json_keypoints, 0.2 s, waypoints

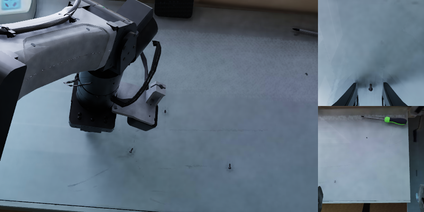R 273 -273 318, 46 1 -89, 1 -100 -1, 98. L 285 118 16, -4 20 -98, -100 -3 4, 27. Camera 2 0 718, 41 1 -91, 8 -100 3
{"right": {"points": [217.5, -274.0, 424.8, 272.1, -213.5, 318.7, 272.9, -331.7, 317.6]}, "left": {"points": [290.2, 93.9, 133.7, 261.5, 117.2, 17.1, 308.7, 118.5, 15.3]}}

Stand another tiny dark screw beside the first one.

{"right": {"points": [217.5, -274.0, 424.8, 272.1, -213.5, 318.7, 272.9, -331.6, 317.6]}, "left": {"points": [291.6, 94.9, 146.7, 266.5, 116.1, 28.9, 313.6, 116.9, 28.4]}}
